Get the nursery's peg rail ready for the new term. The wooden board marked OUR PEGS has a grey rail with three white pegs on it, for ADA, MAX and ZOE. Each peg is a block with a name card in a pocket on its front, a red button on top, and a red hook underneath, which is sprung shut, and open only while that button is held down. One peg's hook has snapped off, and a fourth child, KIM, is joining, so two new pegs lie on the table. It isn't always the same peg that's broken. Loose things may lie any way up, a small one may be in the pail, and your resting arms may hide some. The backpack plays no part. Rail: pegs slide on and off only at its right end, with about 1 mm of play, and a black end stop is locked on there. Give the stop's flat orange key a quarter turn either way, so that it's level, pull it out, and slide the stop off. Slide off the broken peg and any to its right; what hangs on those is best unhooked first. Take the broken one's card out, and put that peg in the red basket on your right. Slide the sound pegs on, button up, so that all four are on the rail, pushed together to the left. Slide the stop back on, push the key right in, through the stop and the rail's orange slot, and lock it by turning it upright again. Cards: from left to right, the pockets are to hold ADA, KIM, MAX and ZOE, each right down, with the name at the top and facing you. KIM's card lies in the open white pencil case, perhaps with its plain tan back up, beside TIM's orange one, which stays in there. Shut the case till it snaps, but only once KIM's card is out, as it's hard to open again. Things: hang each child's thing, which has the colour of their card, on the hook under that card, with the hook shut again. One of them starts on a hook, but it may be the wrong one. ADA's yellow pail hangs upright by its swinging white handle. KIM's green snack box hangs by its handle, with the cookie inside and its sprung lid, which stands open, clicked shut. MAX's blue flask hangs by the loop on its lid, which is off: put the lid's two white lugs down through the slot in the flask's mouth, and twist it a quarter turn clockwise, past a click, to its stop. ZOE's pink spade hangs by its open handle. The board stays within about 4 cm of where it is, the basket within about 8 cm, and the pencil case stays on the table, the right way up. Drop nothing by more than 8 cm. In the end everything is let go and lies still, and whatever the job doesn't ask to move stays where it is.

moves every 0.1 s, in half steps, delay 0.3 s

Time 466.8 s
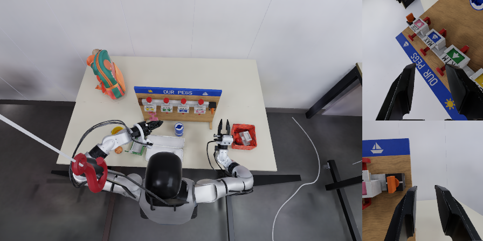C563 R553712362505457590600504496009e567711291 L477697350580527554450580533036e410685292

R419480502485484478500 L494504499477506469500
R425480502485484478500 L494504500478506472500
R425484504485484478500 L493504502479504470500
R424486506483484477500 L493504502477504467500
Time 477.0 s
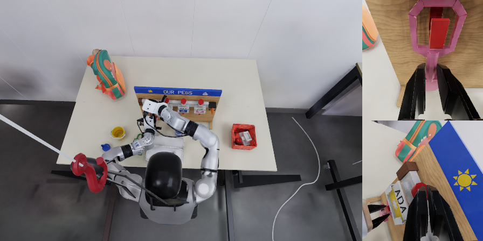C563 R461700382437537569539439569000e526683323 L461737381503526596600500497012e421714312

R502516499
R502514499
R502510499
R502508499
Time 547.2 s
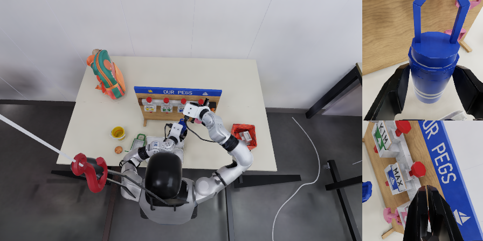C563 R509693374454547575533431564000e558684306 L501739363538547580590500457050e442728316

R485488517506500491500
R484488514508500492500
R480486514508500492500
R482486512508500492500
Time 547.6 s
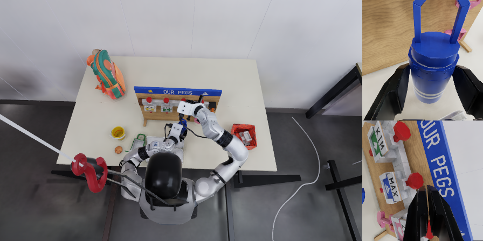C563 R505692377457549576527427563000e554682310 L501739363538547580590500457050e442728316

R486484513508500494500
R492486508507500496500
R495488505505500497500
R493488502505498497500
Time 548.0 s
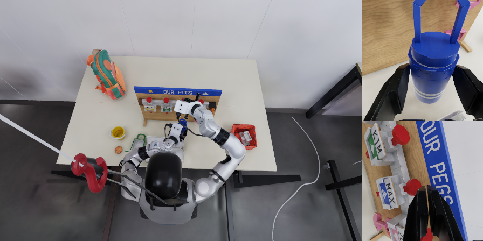C563 R503692379458549576525425562000e552681312 L501739363538547580590500457050e442728316

R493488502505498497500
R493488502507498498500
R494490500
R496492501
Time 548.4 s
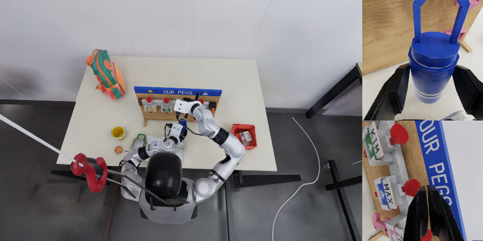C563 R503692379459549577524425561000e551681312 L501739363538547580590500457050e442728316

R496494499
R496496499
hold
hold
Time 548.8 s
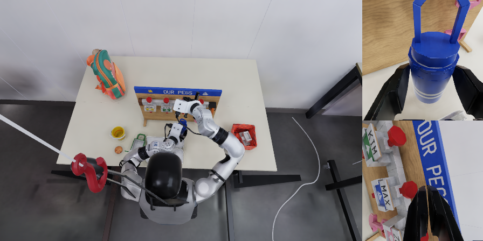C563 R502691380459548578523423560000e551681313 L501739363538547580590500457050e442728316

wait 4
R501520502 L499500510502500499490
R501536502 L499500518
R500534500 L499498518
R502528499 L499496518503500497490
R502526499 L499496518
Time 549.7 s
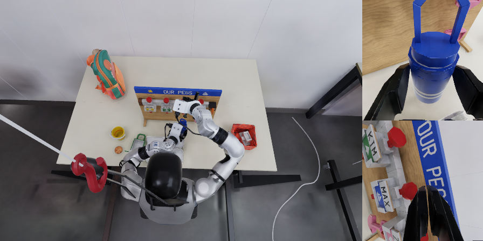C563 R502693380459548578523423559000e551682313 L502739364539546580590500456050e442728316

R502530499 L498494522
R500518498 L496494517
R502524499 L495494511
R502526499494500500500 L496494507
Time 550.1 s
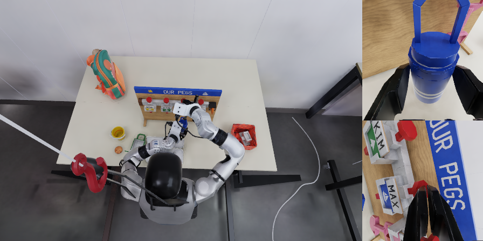C563 R502697380459546579523422558000e552684313 L502739367540546579589499455050e442728316

R502530499494500500500 L496494507
R503532497494500500500 L496494507
R503534497494500500500 L497492505
R503528497494500499500 L497494503
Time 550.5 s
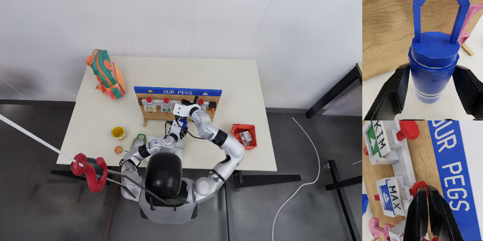C563 R502698380458545579523422557000e552685313 L502740367540546579590499455050e442727317

R503522497494500499500 L497496503
R505520497492502498500
R505518497492502498500
R505520497492502498500
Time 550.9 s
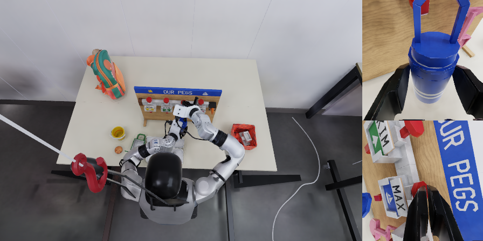C563 R502700380458545579524421557000e553687313 L502739368540545580590499456050e442727317

R503520497492500500500
R503518497494500500500
R503514497
R502508499
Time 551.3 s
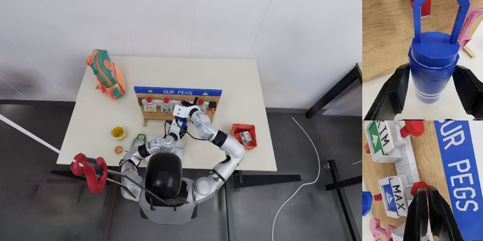C563 R502700380459545579523421557000e553686313 L501739368539545580590499456050e442727317

R504506501
R504504501
R502504499
R500504498
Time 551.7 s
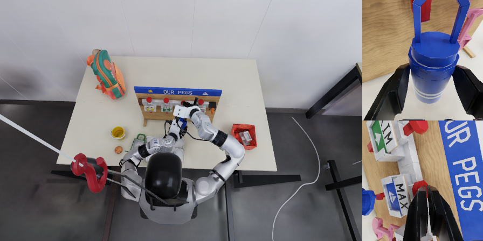C563 R502702380458546578524422558000e553687313 L501739368539545580590499456050e442727317

R502504500
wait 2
L501500504
L501500511
L500502515
L500502516
L500502516
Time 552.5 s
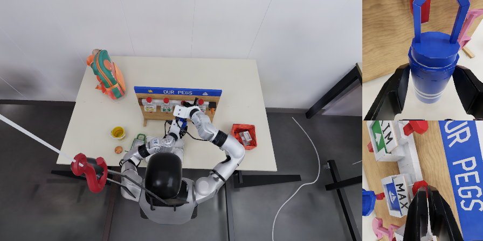C563 R502702380458546578524422558000e553687313 L502738368540545580590499456050e442727317

L500502515
L500502515
L502502517
L502500515
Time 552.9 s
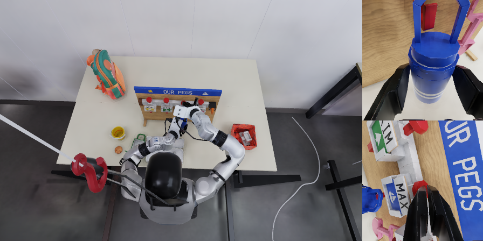C563 R502702380458546578524422558000e553687313 L502738371540545580590499456050e442726318

L500502516
L500502516500500498490
L500500515
L501500511
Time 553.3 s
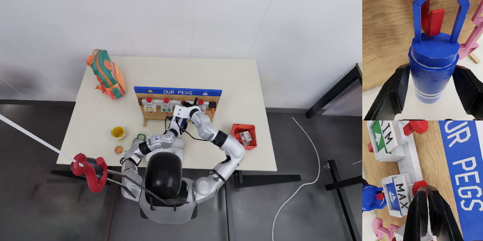C563 R502702380458546578524422558000e553687313 L502738374540545580590499456050e443725319

L501500504
hold
hold
hold
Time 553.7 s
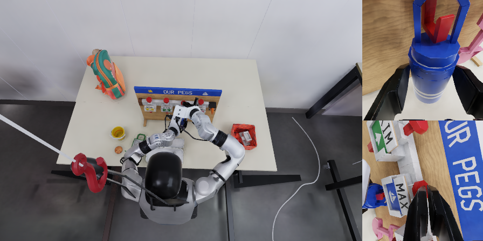C563 R502702380458546578524422558000e553687313 L502738376540544580590499456050e443724319

R500486498
R500468498
R500454498
R500440502
R510424484
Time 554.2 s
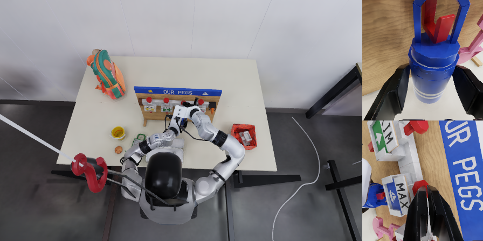C563 R502701379459549577523424561000e553686313 L502738376540544580590499456050e443724319

R519410466
R512428470506498501500
R498452485508496502500
R492474498508498502500
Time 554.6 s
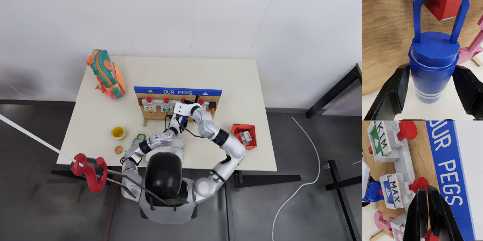C563 R504694378460551576523425562000e552682312 L502739376540544580590499456050e443724319

R494472500510500502500
R493472502512500503500
R491470502512498503500
R493478502508498502500
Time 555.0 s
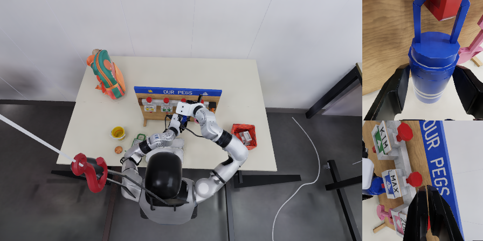C563 R506690375461552575523426563000e553679309 L502739376540544580590499456050e443724319

R496486501506498501500
R500492502
R501494502
hold
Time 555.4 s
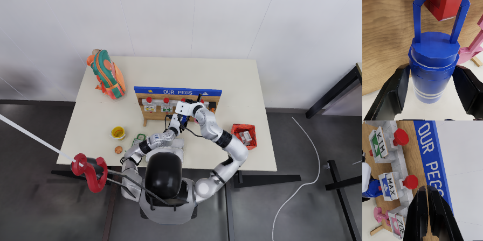C563 R505687375459549577523424561000e553679309 L502738376540544580590499456050e443724319

hold
hold
hold
L500500500500500500516
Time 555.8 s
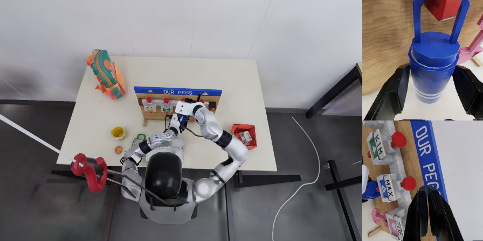C563 R504686375459548578523423560000e553679309 L502738376540544580590499456050e443724319

L500500500500500500516
L500500500500500500514
hold
hold
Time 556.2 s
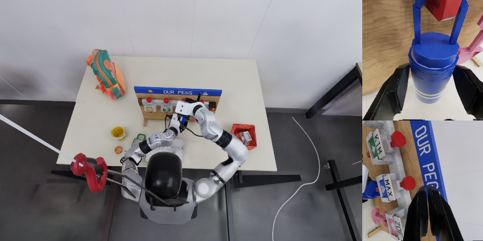C563 R505686375459548578523423560000e553679309 L502738376540544580590498456062e443724319

hold
hold
L486490476
L473478452
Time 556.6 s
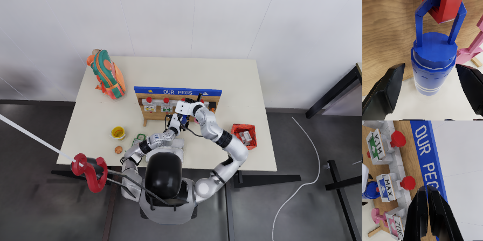C563 R505686375459548578523423560000e553679309 L502738376540544580590498456065e442724319

L479480453
L469480459498506501500
L450482462495506505500
L442480461495506505500
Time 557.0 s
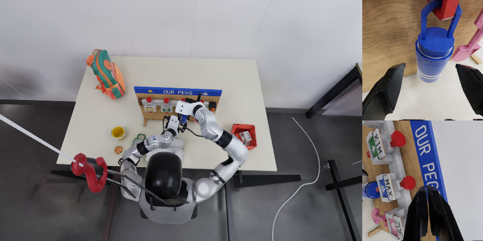C563 R505686375459548578523423560000e553679309 L499736372539544581590499457065e440725318

L442480459493508504500
L435482463493508504500
L428484465490508506500
L433484462491510504500
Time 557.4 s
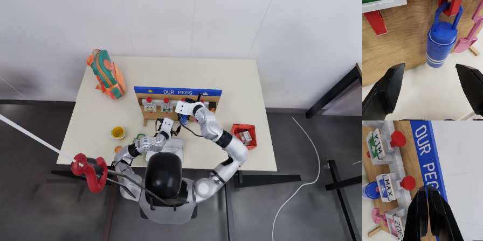C563 R505686375459548578523423560000e553679309 L490732366540546579589501455065e431722315

L431484464491510504500
L428486465490510506500
L430484468490510506500
L428484467490510506500
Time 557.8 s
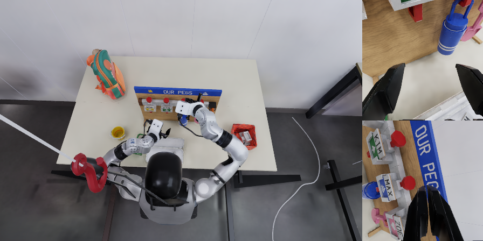C563 R505686375459548578523423560000e553679309 L477729361541551576587503451065e419716308

L425482471492508506500
L427480471495508505500
L424480475494508507500
L419476479498508510500
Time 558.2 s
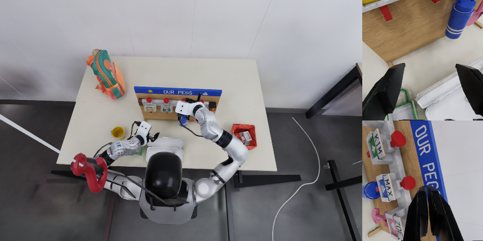C563 R505686375459548578523423560000e553679309 L462728353543559569584503445065e409707295

L413476484497508512500
L407488483495508513500
L404500480490508516500
L402506479489508518500
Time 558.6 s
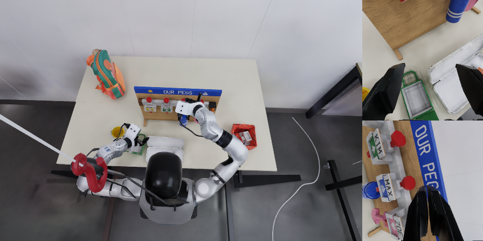C563 R505686375459548578523423560000e553679309 L452726348546563563580502439065e406704286

L406510478489510518500
L410508481491512518500
L410508481491512520500
L410512479489514520500
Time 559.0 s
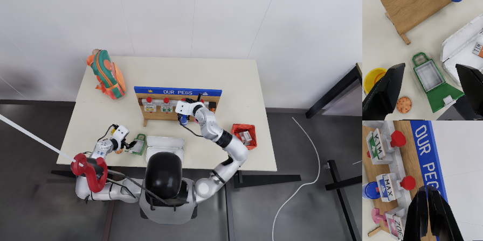C563 R505686375459548578523423560000e553679309 L437727344546570555575503433065e406705280

L413512478489514520500
L415524476485516519500
L417534477482518520500
L429540480482516520500
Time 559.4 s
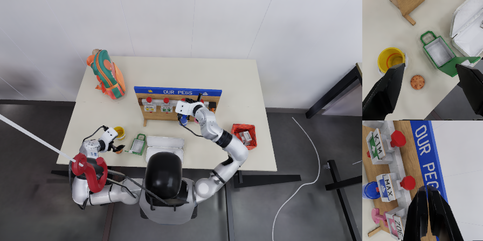C563 R505686375459548578523423560000e553679309 L421729339543578545567505426065e406702275

L446560484481516520500
L463572491479518519500
L473572493479516519500e503466536
L483566494482512514500e506468533
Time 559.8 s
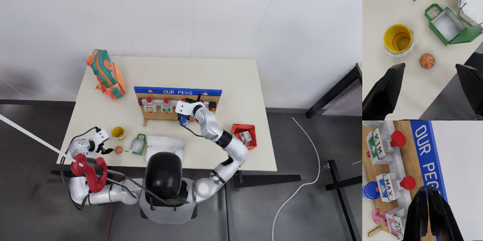C563 R505686375459548578523423560000e553679309 L410735337539586535559506419065e406699277

L497556497487508509500
L502548500491504504500
L498544491488500505500
L494536490488500505500
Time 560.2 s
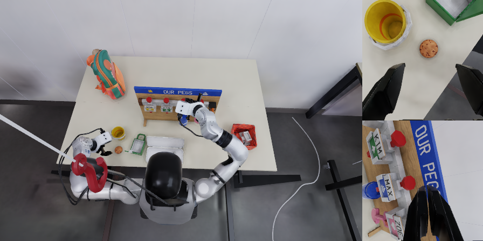C563 R505686375459548578523423560000e553679309 L408744337533591524549505413065e406696282

L493530488488498505500
L490528491490498508500
L488528489490498508500
L492524492492500506500
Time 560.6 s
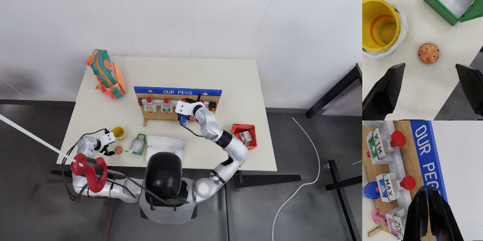C563 R505686375459548578523423560000e553679309 L410750339533592521546504411065e406696285

L490522491492500506500
L488514491493498504500
L488508491495496505500
L488504491495496503500
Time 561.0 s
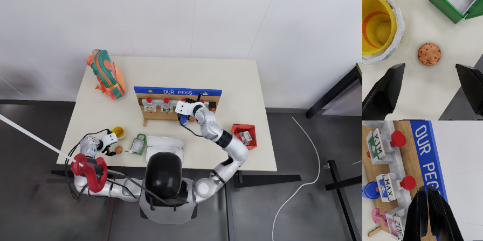C563 R505686375459548578523423560000e553679309 L410754339531593519545503411065e406699286

L487502493497496503500
L489500495
L489500495
L492498500
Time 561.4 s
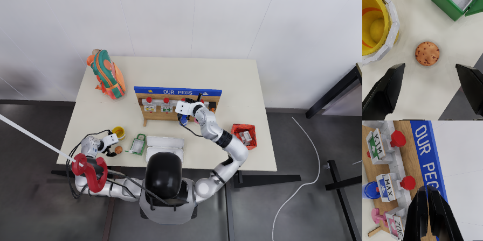C563 R505686375459548578523423560000e553679309 L411755339531594517545502411065e406700286

L494498500
L496498499
hold
hold
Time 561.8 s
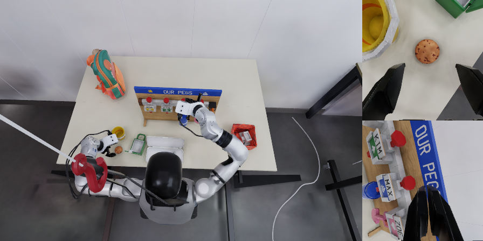C563 R505686375459548578523423560000e553679309 L409755338529594516545501411065e406700286

hold
hold
L503508503
L507514506
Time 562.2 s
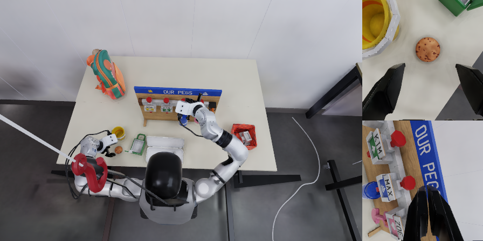C563 R505686375459548578523423560000e553679309 L409755338529594516546501411065e406700286

L507520506
L504522501
L506522501
L506520501
L506520501
